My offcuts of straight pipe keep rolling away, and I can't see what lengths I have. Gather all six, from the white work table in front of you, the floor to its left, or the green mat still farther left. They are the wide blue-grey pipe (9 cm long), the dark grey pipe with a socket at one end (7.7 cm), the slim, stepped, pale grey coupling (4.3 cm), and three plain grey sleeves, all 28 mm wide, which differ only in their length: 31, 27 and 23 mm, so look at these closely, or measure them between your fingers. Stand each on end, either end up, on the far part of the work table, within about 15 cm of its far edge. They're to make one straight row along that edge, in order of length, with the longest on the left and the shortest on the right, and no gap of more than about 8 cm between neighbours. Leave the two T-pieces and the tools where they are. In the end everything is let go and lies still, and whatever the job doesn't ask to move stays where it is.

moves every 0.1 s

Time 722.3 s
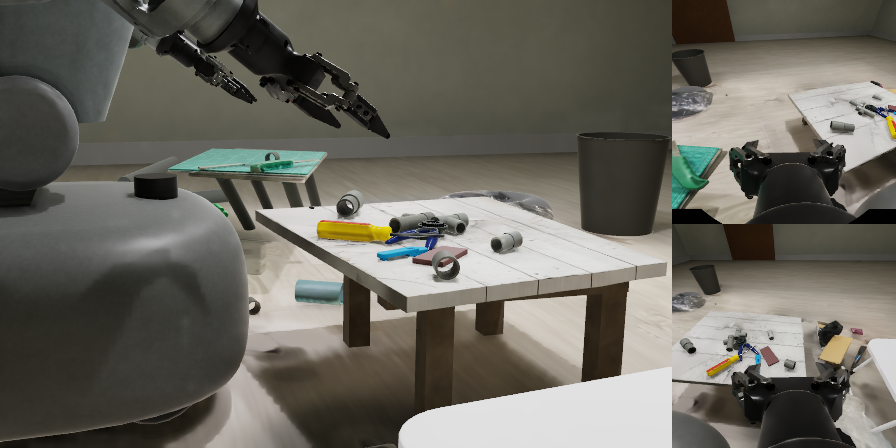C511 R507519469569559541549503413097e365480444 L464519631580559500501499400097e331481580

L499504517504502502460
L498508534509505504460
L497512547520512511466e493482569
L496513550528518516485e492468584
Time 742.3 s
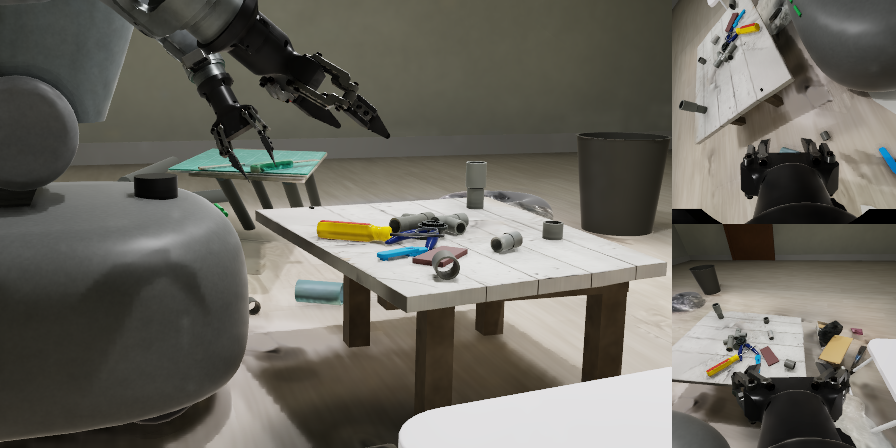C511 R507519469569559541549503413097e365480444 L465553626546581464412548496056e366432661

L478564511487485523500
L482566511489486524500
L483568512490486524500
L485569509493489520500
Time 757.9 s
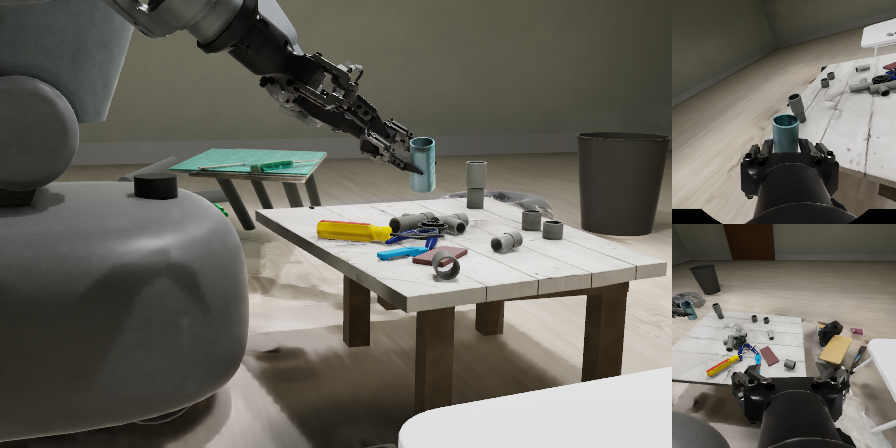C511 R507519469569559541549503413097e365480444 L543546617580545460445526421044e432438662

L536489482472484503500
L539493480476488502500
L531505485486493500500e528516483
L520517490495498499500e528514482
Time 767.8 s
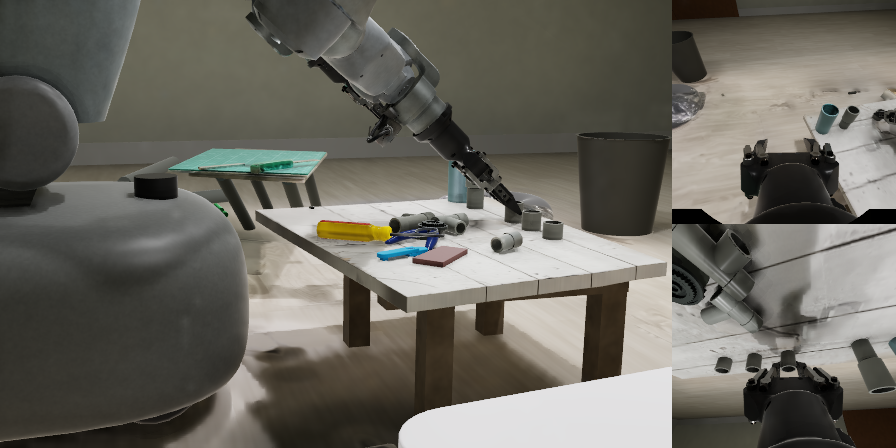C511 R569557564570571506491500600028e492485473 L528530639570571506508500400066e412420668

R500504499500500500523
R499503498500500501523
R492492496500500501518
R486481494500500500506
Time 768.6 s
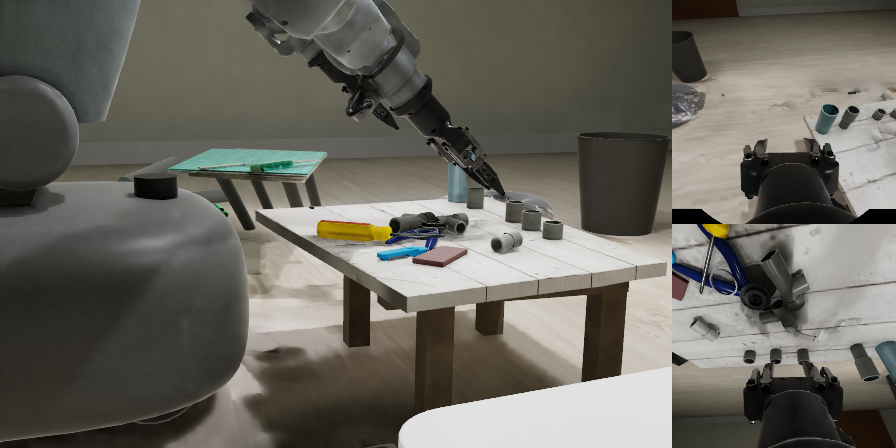C511 R557546549567572519474499597050e489478447 L528530639570571506508500400066e412420668

R476487429499480501500
R478487426499480500500
R478487427499480499500
R478489425498481499500
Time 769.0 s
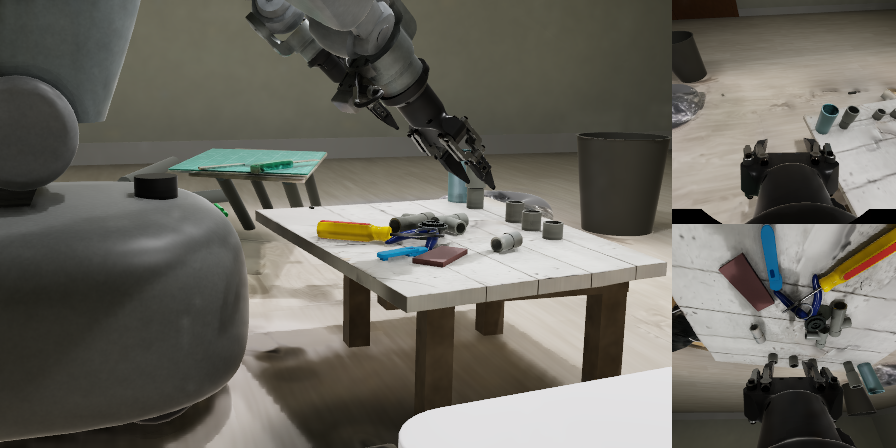C511 R547541524558571540444498583050e477459414 L528530639570571506508500400066e412420668

R485501431498484499500
R493511437498487499500
R503521461499493499500
R513525480499498499500
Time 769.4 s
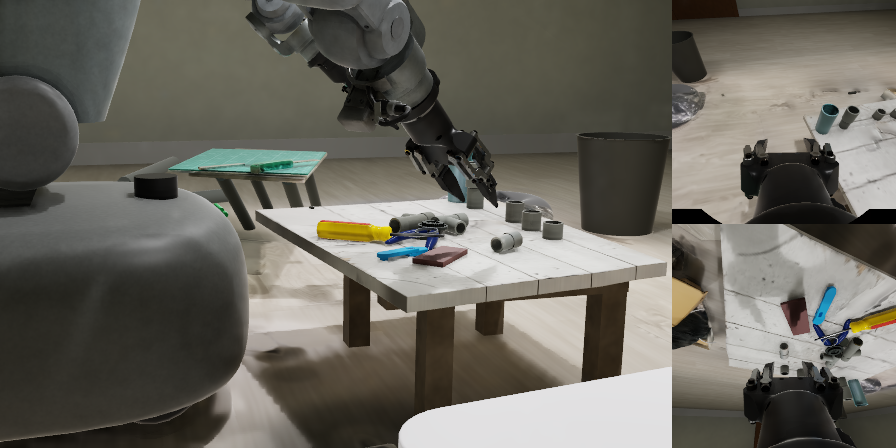C511 R545545506551570549431500573050e465446402 L528530639570571506508500400066e412420668

R507516497
R503506499
hold
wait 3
R507509507
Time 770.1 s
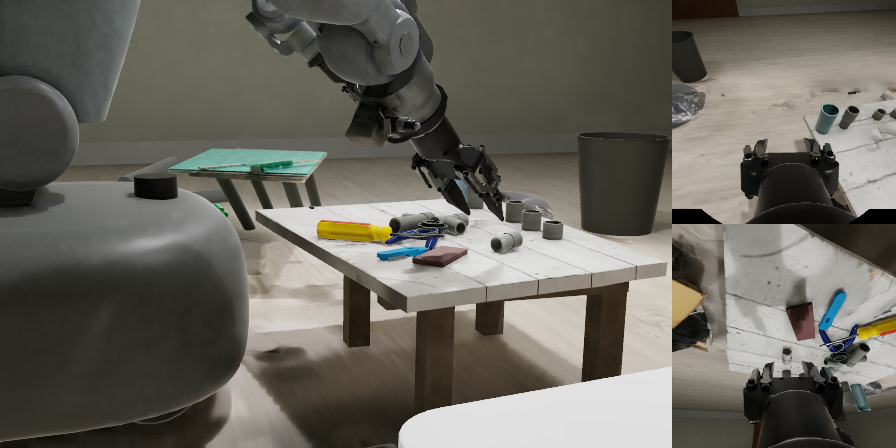C511 R547549506551571549431500572050e467448404 L528530639570571506508500400066e412420668

R514519513
R517523517
R517524517
R513518514
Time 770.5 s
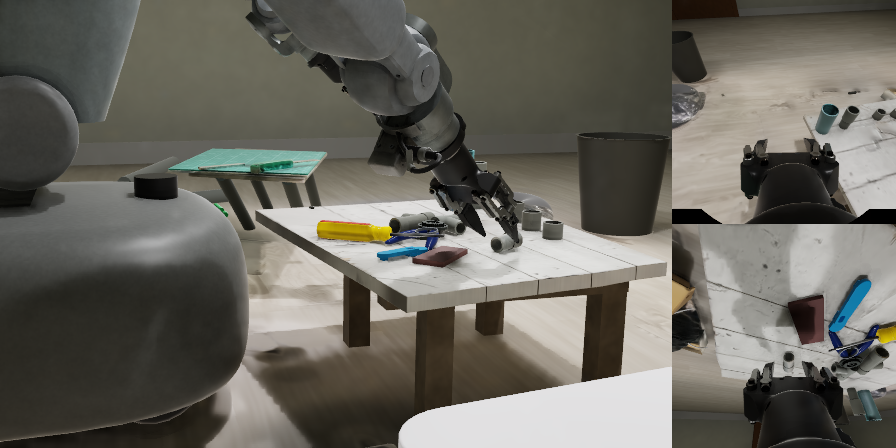C511 R553557512551570549431500572050e472456409 L528530639570571506508500400066e412420668

R509513510
R504507504500501500467
R501502501500501500467
R500500500500500500475
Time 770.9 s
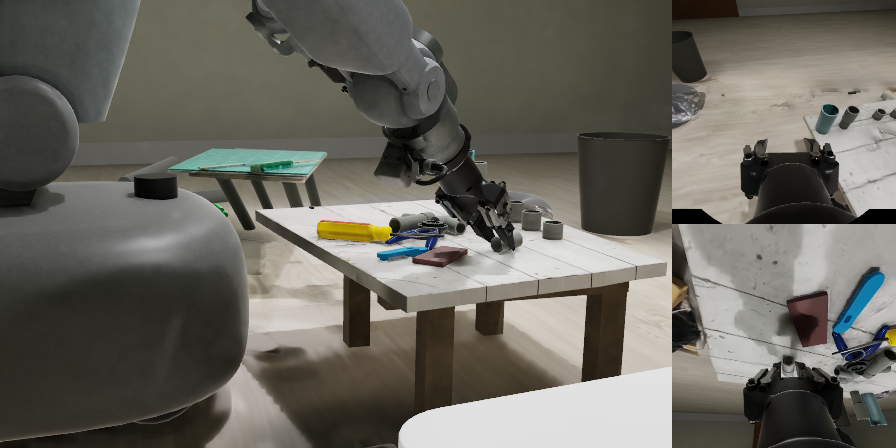C511 R555560513551571549431500573023e474458412 L528530639570571506508500400066e412420668

R500500500500500500492
hold
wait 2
R501492500500500500506
R501484500
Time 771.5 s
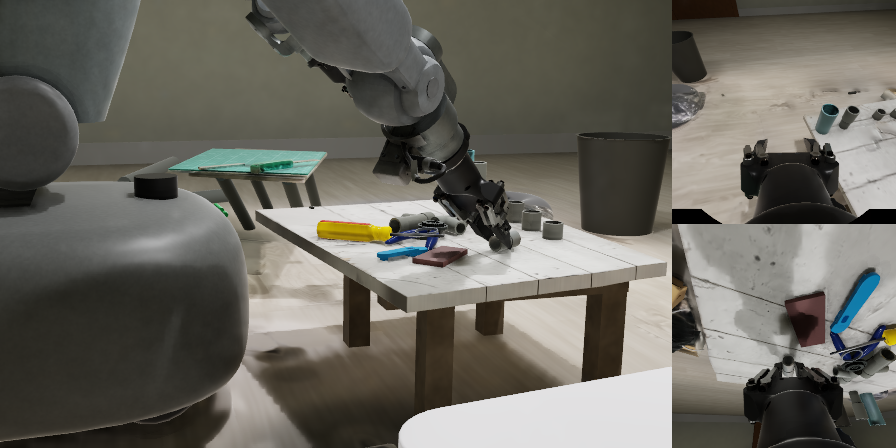C511 R554558514551571549431500572021e474458411 L528530639570571506508500400066e412420668

R502476500
R502473499
R502483499
R503492499
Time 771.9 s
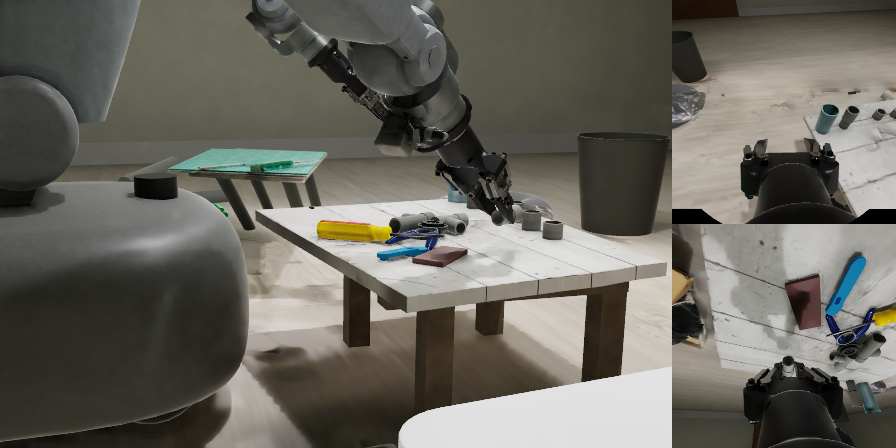C511 R555551514551570549431500572021e473455409 L528530639570571506508500400066e412420668

hold
hold
R501487508503504504504
R501476517506507509500
R504474531512515517500
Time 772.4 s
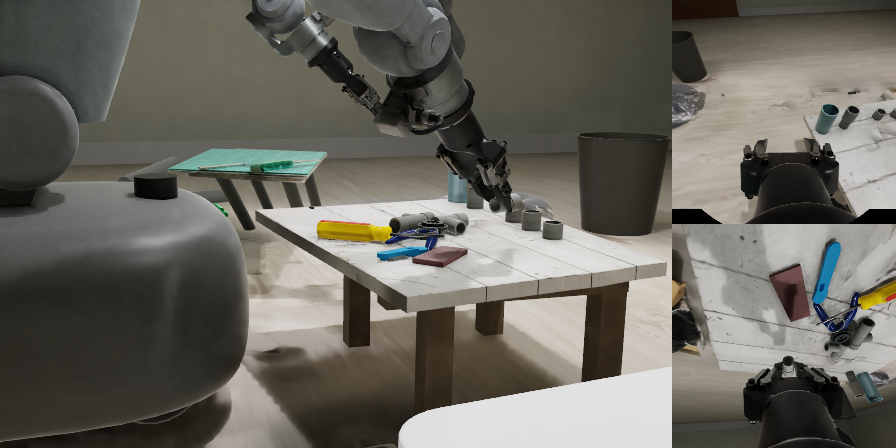C511 R554546517548573549439487578021e474455410 L528530639570571506508500400066e412420668

R504481538516522525500
R503486543516524528500
R506489541515526528500
R506491542514527528500
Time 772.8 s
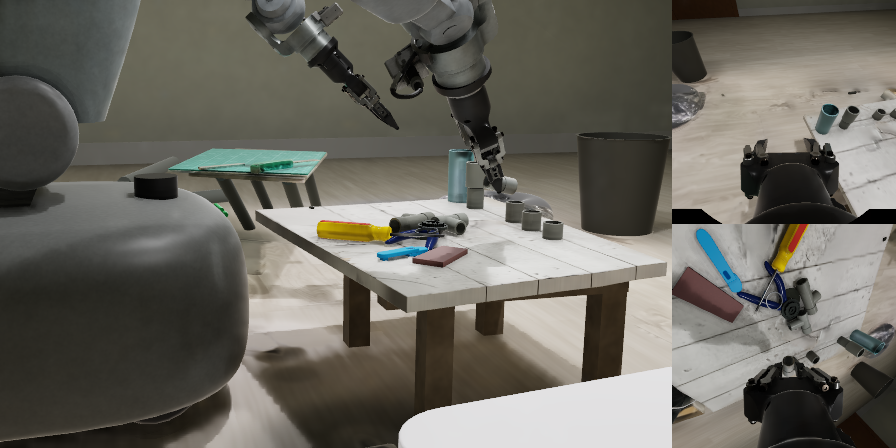C511 R554543530535579550478455587021e480462418 L528530639570571506508500400066e412420668

R505493541513527528500
R505494542513527528500
R506496542513528528500e511530539
R507498542513529527500e507530540
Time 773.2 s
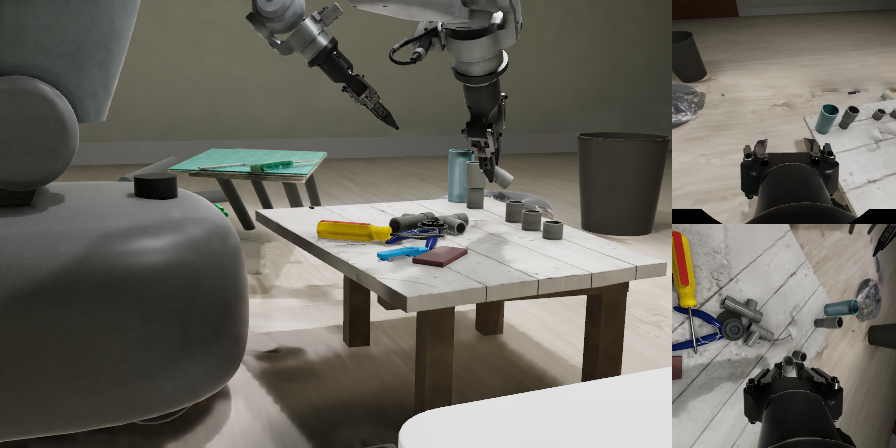C511 R556541548521582554542443570021e486473434 L528530639570571506508500400066e412420668

R505500542514529528500
R505502541513529528500
R507504539513529529500
R507506540513528529500
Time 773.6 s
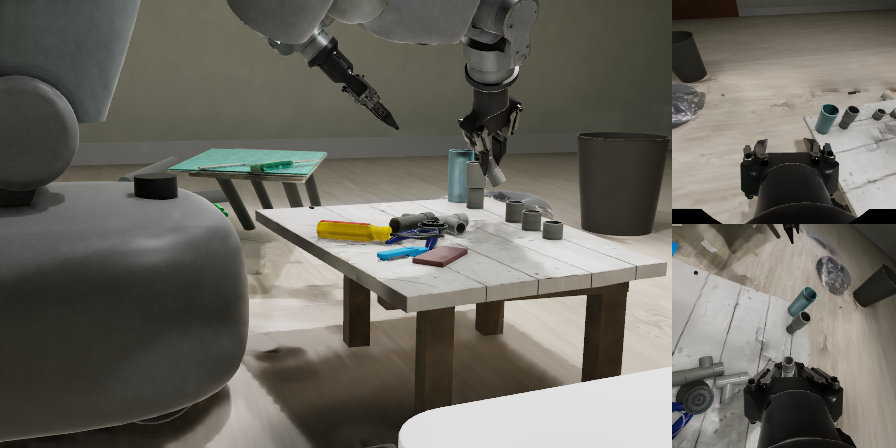C511 R558542563513577562586460532021e488483449 L528530639570571506508500400066e412420668

R509509538512528530500
R509514538511526529500
R510519537509524528500
R508526527506515518500
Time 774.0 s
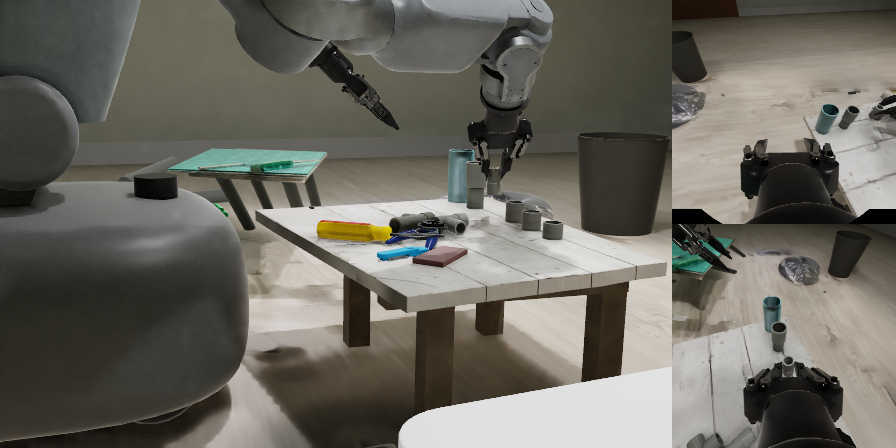C511 R562548577507572570600495495021e488489466 L528530639570571506508500400066e412420668

R506530518503507508500
R503525507501503503500
R500517503
R500508501
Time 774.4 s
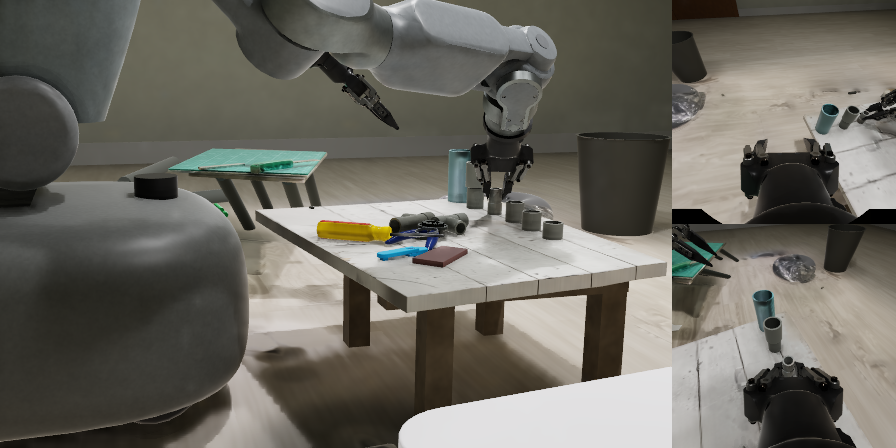C511 R563555581506570571600500491021e487491472 L528530639570571506508500400066e412420668

R499504500
R499504499
R499504499
R499504499
R499504499
R499504499
R499504499
R500502499500500500524
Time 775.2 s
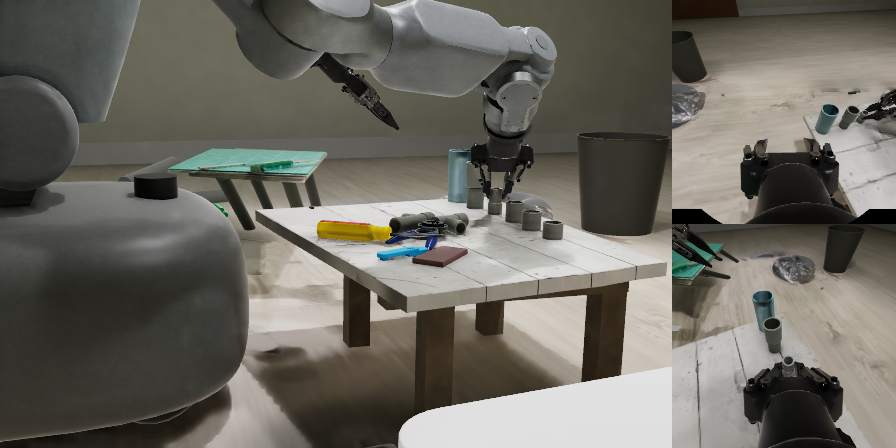C511 R563555581507570571600500491023e487491472 L528530639570571506508500400066e412420668

R500500500500500500524
R500488493500500500518
R500476486500500500506
R500458474
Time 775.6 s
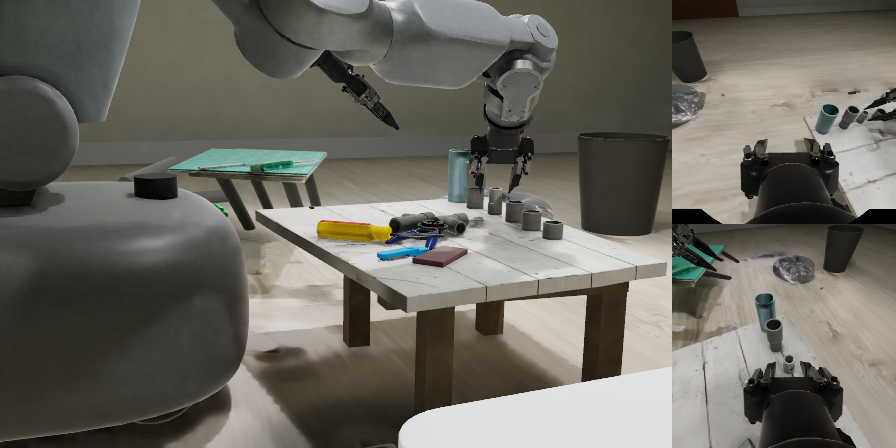C511 R562550577506571571600501491043e487490468 L528530639570571506508500400066e412420668

R499447467
R501449470
R501458475
R501476487
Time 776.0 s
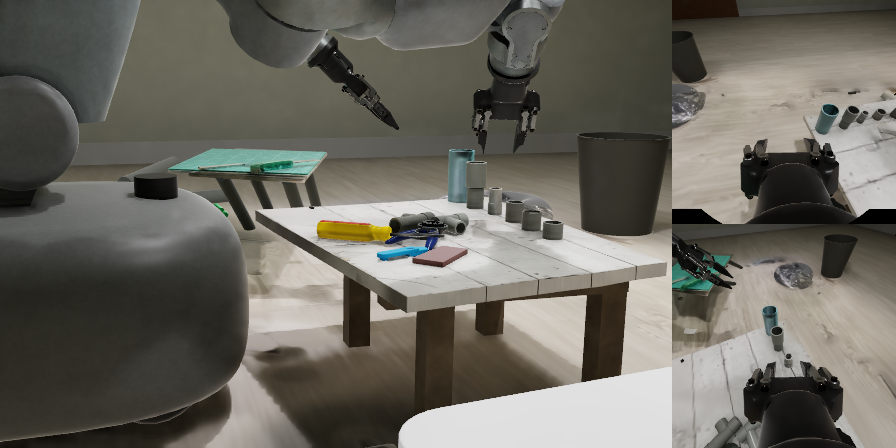C511 R562534566506570571600501491043e487487457 L528530639570571506508500400066e412420668

R503489495
R500497500
R499497500
R500498500
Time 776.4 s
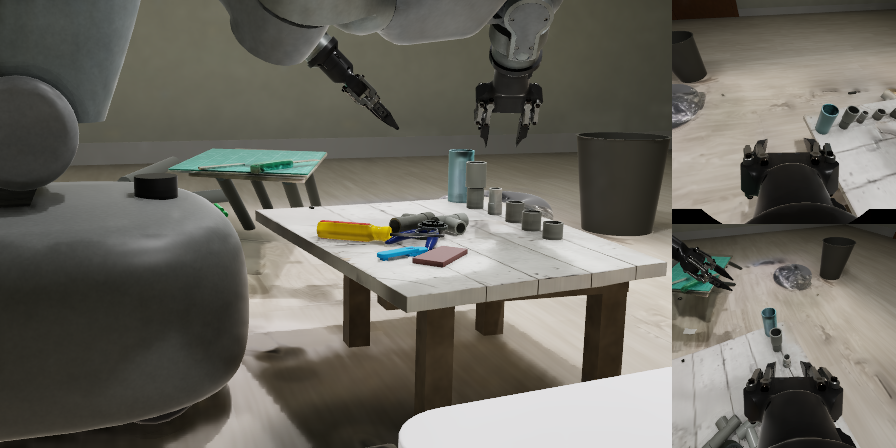C511 R562532566506570571600500491043e487487456 L528530639570571506508500400066e412420668

hold
hold
hold
hold
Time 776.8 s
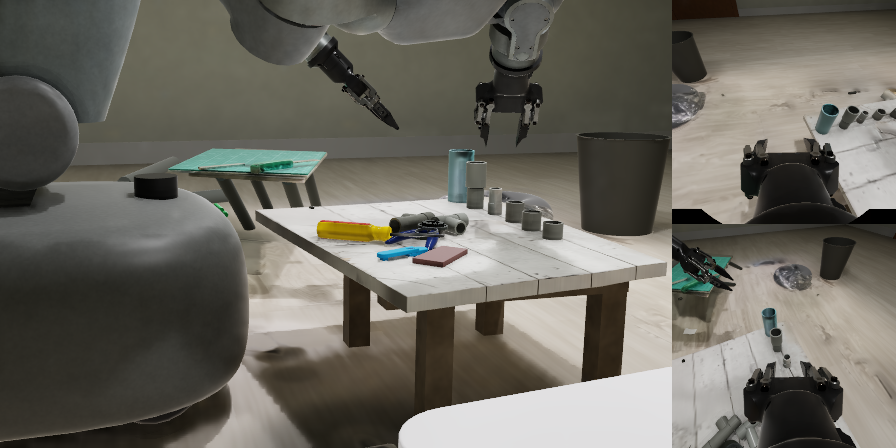C511 R562532566506570571600500491043e487487456 L528530639570571506508500400066e412420668

hold
hold
hold
hold
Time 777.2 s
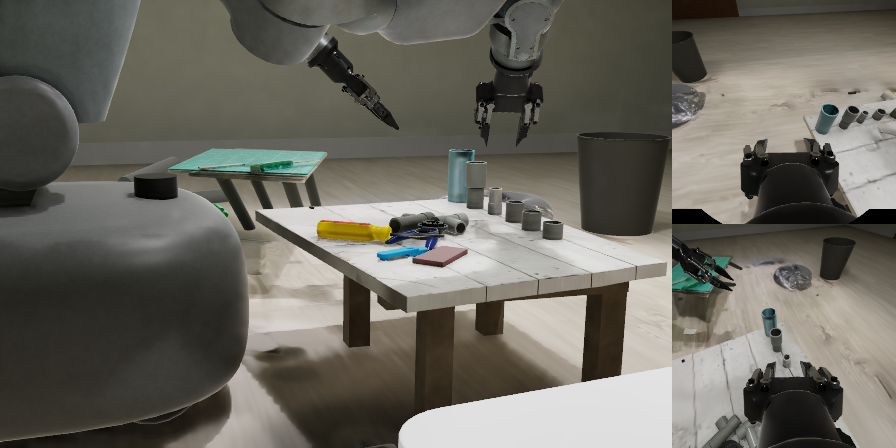C511 R562532566506570571600500491043e487487456 L528530639570571506508500400066e412420668

hold
hold
hold
hold
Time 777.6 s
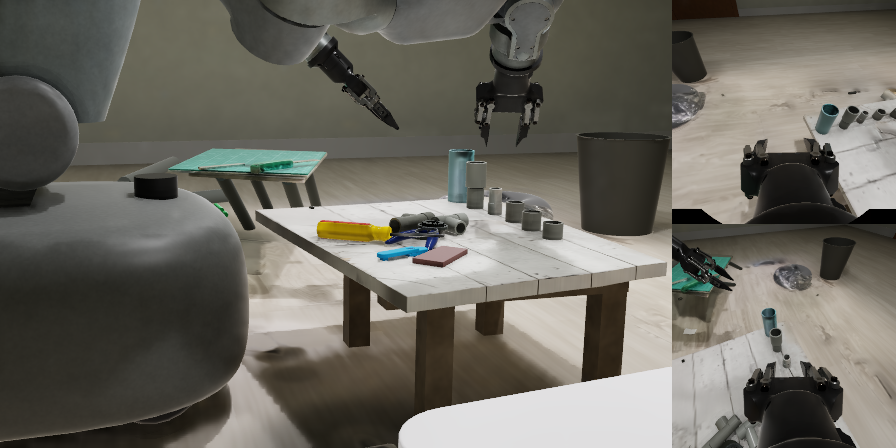C511 R562532566506570571600500491043e487486456 L528530639570571506508500400066e412420668

done
